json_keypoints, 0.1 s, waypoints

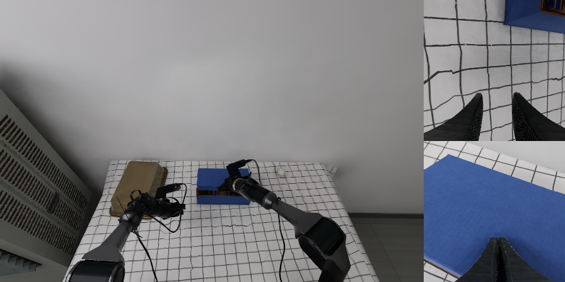R 422 -18 152, 60 30 -75, 42 -91 -3, 0. L 283 192 127, 25 -41 -88, 4 -90 43, 26. Camera -67 48 936, 69 1 -73, 1 -100 0
{"right": {"points": [350.5, -53.5, 241.4, 417.8, -8.5, 152.2, 426.2, -26.6, 151.7]}, "left": {"points": [253.2, 241.3, 231.9, 284.3, 171.8, 136.4, 282.5, 212.9, 116.8]}}

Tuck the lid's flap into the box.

{"right": {"points": [342.2, -52.8, 215.6, 406.0, -12.4, 121.8, 414.2, -30.7, 121.7]}, "left": {"points": [242.0, 243.1, 232.5, 273.3, 180.6, 132.4, 276.6, 223.5, 117.1]}}
